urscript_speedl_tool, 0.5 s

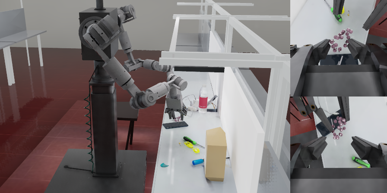R 199 825 1866, 16 88 45, 94 0 -33, 62. L 216 845 1927, 16 82 -55, -97 3 -23, 47. Base. Camera 936, 0 34 94, 100 0 0

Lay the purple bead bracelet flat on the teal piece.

speedl(in_tool([0.006, 0.000, 0.007, -0.02, 0.02, -0.03]), a=5) # right
rq_move(60) # right
speedl(in_tool([0.000, 0.003, 0.000, -0.01, 0.00, 0.00]), a=5) # left
rq_move(113) # left
set_base([0.000, 0.000, 0.000])
